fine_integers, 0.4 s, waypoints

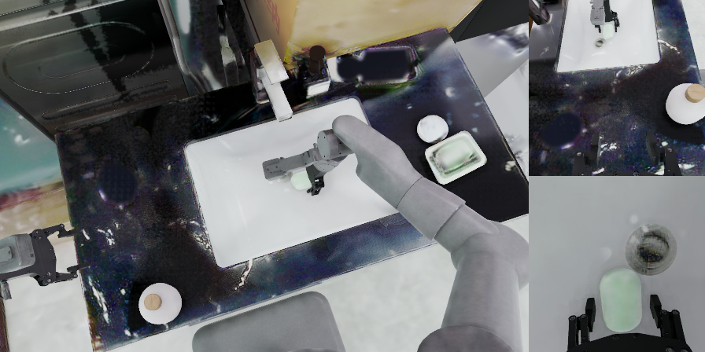R 453 -230 22, 8 17 -98, 100 -4 7, 62. L 363 257 339, 12 -72 -69, -99 -3 -14, 52. Camera 154 -17 1084, 30 -10 -95, -31 -95 0
45305,-23047,2226,-22041,-21311,-2652,6195,36266,25659,33879,17629,-18222,8953,5205

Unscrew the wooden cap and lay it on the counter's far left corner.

43752,-20227,12826,-20815,-20561,-3857,6188,31866,22331,31820,15799,-22620,4987,5086
